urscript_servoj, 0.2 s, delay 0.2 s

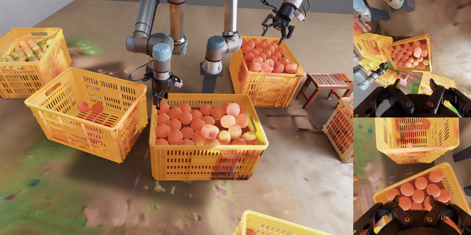R joints 87 -73 100 -116 -90 -73, 580 -102 432, 0 0 -100, -94 33 0, 88. L joints 124 -106 103 -102 -127 36, 369 419 713, 51 -39 -77, 20 92 -34, 87. Camera 1460 4 1199, -72 -2 -70, -6 100 3
servoj([1.5098, -1.2725, 1.7400, -2.0297, -1.5769, -1.2791]) # right
rq_move(0) # right
servoj([2.1721, -1.8421, 1.8007, -1.7764, -2.2183, 0.6297]) # left
rq_move(1) # left

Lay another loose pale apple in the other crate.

servoj([1.7793, -1.0827, 1.4704, -1.9480, -1.5741, -0.9872]) # right
